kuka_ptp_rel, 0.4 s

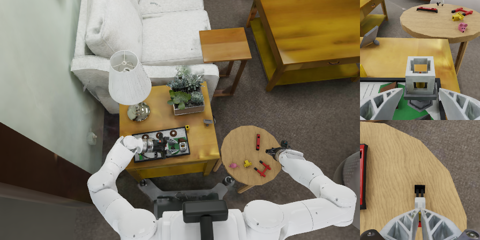R joints -39 -10 -7 -85 109 14 -16, 364 -514 59, 40 -14 -90, -34 -94 0, 6. L joints 42 -49 -4 -53 -46 -23 -52, 438 62 90, 8 -86 -51, -100 -9 0, 40. Camera 17 59 1433, 40 -2 -92, -7 -100 -1

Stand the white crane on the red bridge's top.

R: PTP_REL {A1 0.86, A2 1.65, A3 0.52, A4 -1.93, A5 0.04, A6 1.16, A7 -0.72}
R: GRIP(0.0)
L: GRIP(39.5)
